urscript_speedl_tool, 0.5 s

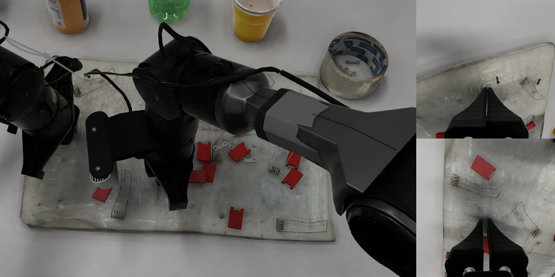R -11 677 283, -5 100 -5, -18 4 98, 5. L -139 683 344, 12 96 25, 22 -27 94, 0. Camera 710, 6 89 44, 100 -7 0

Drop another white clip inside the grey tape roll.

speedl(in_tool([0.005, 0.000, -0.027, 0.00, 0.00, 0.00]), a=5) # right
rq_move(255) # right
speedl(in_tool([0.000, 0.001, -0.002, 0.00, 0.00, 0.00]), a=5) # left
rq_move(255) # left
